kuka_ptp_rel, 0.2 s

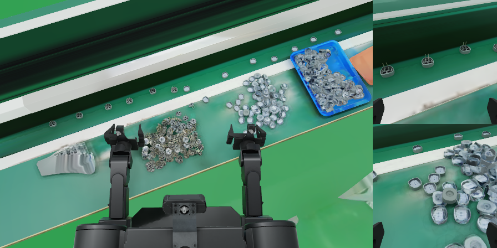R joints 5 5 -2 -104 -6 -1 33, 440 -237 76, 92 -1 -39, -2 -100 -2, 99. L joints -4 -5 1 106 5 0 -32, 443 227 96, 94 -2 -34, -2 -100 0, 100. Camera 27 -2 1226, 35 0 -94, -2 -100 0

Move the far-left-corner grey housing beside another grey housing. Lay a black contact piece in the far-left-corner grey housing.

R: PTP_REL {A1 -1.58, A2 1.32, A3 0.22, A4 0.23, A5 -0.35, A6 1.76, A7 4.36}
R: GRIP(94.2)
L: PTP_REL {A1 0.51, A2 -1.17, A3 -0.38, A4 0.14, A5 0.88, A6 -2.55, A7 -1.50}
L: GRIP(94.9)
